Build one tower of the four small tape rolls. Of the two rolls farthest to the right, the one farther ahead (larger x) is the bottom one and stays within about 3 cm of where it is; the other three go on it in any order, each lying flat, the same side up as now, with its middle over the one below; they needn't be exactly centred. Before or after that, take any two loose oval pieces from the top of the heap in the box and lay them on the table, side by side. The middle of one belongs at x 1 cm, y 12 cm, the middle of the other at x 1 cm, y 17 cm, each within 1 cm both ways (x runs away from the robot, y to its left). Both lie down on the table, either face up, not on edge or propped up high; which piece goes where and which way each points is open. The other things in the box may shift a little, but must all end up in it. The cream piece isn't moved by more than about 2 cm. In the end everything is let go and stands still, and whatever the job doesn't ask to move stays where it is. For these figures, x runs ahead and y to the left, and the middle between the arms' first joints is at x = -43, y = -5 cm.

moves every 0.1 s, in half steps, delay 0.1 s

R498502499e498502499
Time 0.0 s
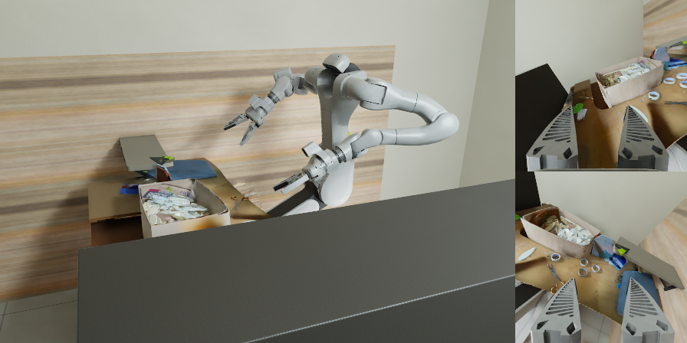C520 R470645755429564472439463570119e555610848 L519662634415542469481529594118e674603654

R497504497498500499500e497506497
R493508491495500496500e491512495
R488512485492502493500e486516491
R482514480492502493500e481520489
R477514475489502494500e478524485
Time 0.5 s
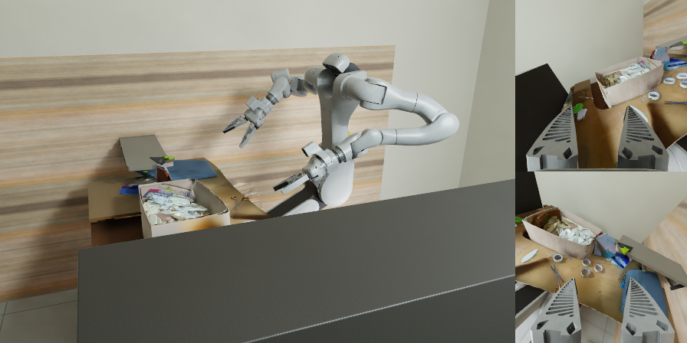C520 R469648753432566470437468571119e553613847 L519662634415542469481529594118e674603654

R475516469488502493500e477530481
R473520464486500491500e472530479
R468520460487500489500e466530477
R467524458487500489500e460530475
R465524455487500489500e459528472
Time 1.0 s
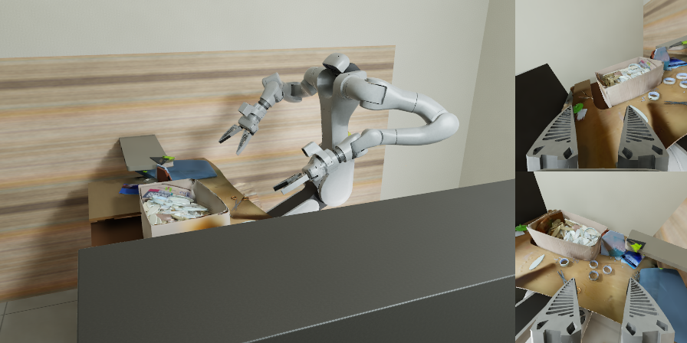C520 R465657744439570463434482573119e546620842 L519662634415542469481529594118e674603654

R467528451488500487500e457526471
R465528451492498488500e452522469
R463528450493498491500e450516469
R464530453495498492500e452512469
R467534456496498488500e450508469
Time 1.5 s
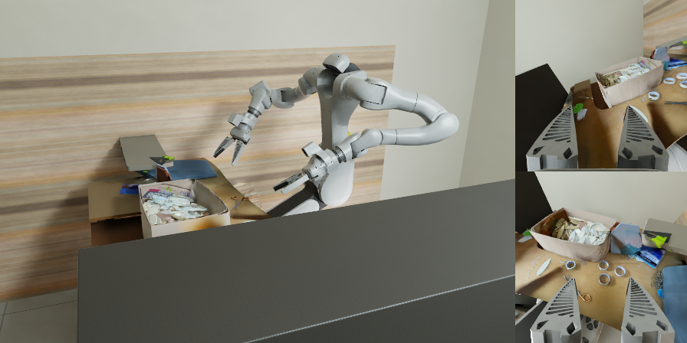C520 R460669732450575457431496572119e536625834 L519662634415542469481529594118e674603654

R465534462498498489500e447504470
R464532465501498492500e448498472
R464534472503498492500e450494473
R462532477504498495500e451492476
R462532486506498496500e455488477
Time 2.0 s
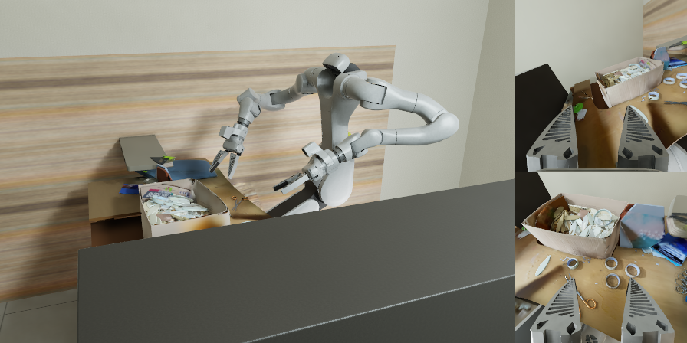C520 R456683723462582457429504570119e524626828 L519662634415542469481529594118e674603654

R464530493507500494500e456486480
R462526499508500496500e460484481
R465524502507500498500e465482485
R466520506507502498500e469482486
R468516512507502498500e473484488
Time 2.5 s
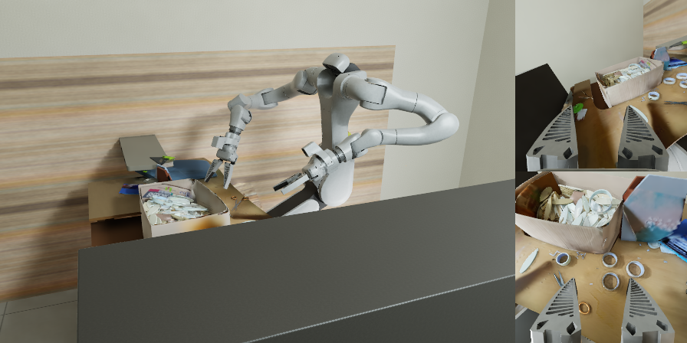C520 R452694723468587463428503569119e515623823 L519662634415542469481529594118e674603654

R471512510506502500500e476484489
R477512511506502500500e481486493
R478506509e485490494
R482498504e491494497
R493500502e494498498
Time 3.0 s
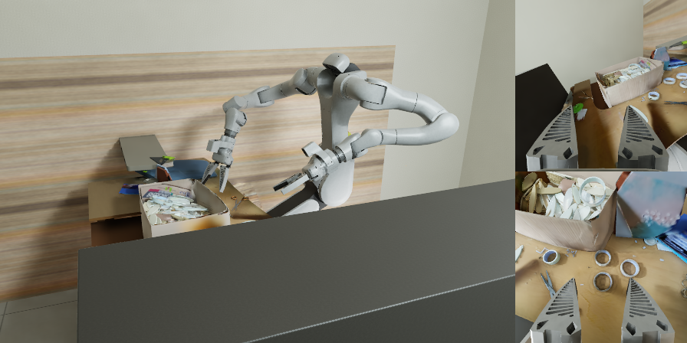C520 R447698726468589467429500570119e511621821 L519662634415542469481529594118e674603654

hold
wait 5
R500504500501500498495
R498510499501500498495
R501510498500498500494
R503512499502498501494
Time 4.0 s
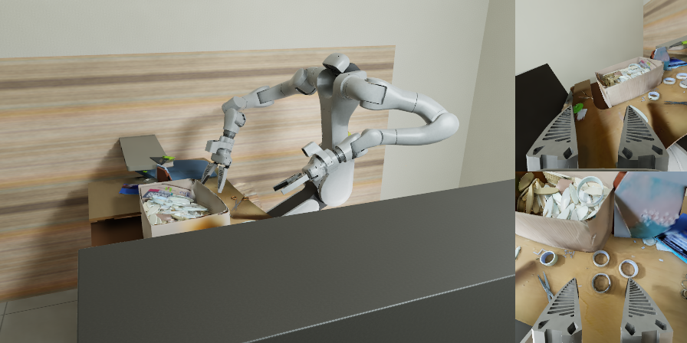C520 R446698726468589467429500571113e511621821 L519662634415542469481529594118e674603654

R504514500503500499494
R504514501500500500494
R501520503500500500494e503498503
R504526501501500498494
R498520499500500500494
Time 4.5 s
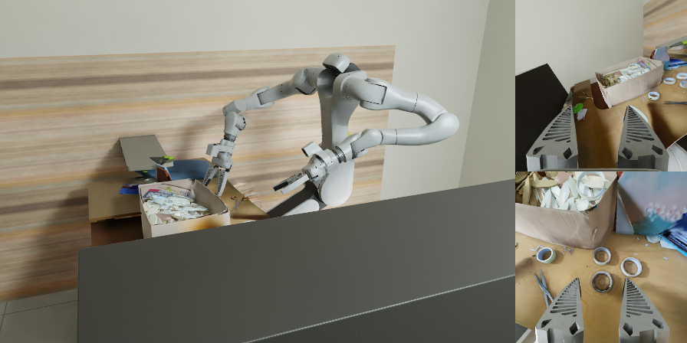C520 R447703726468589468429500570101e512622821 L519662634415542469481529594118e674603654

R497520497499500502494
R503516499500500500494
R504508500499500497494
R503502499501500498494
R502502501500500500494
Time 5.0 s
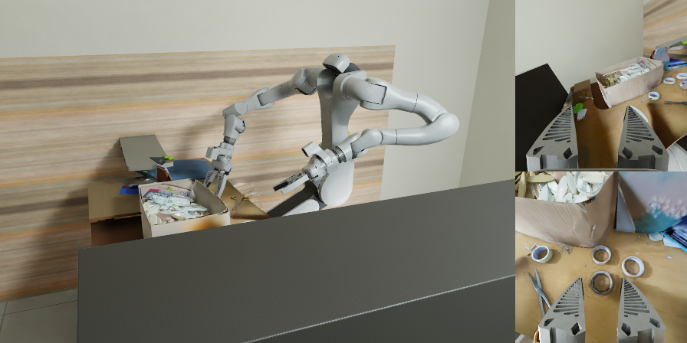C520 R446706726468589468429500570088e512622821 L519662634415542469481529594118e674603654

R504502500500500500494
R503502499500500500494
R500500500500500500494
R500500500500500500494
R500500500500500500494
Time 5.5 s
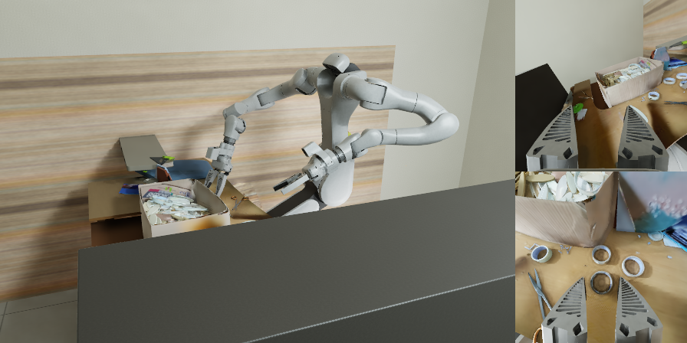C520 R446706726468589468429500570076e512622821 L519662634415542469481529594118e674603654

R500500500500500500494
R500500500500500500494
R500500500500500500494
R500500500500500500494
R500500500500500500494
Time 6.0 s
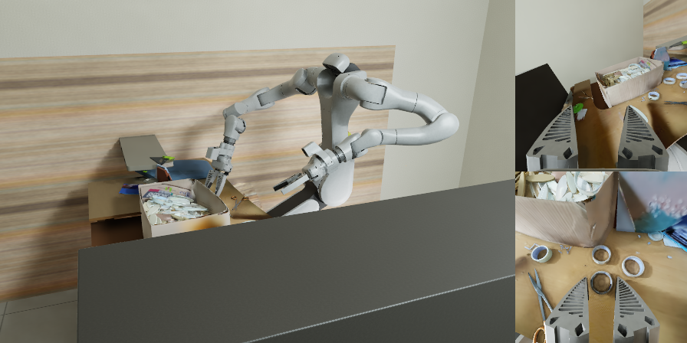C520 R446706726468589468429500570064e512622821 L519662634415542469481529594118e674603654

R500500500500500500494
R500500500500500500494
R500500500500500500494
R500500500500500500494
R500500500500500500494
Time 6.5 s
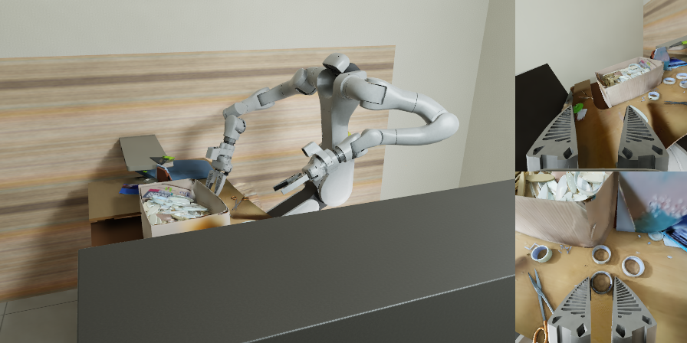C520 R446706726468589468429500570052e512622821 L519662634415542469481529594118e674603654

R500500500500500500494
R500500500500500500494
R500500500500500500494
R500500500500500500495
R500500500500500500495
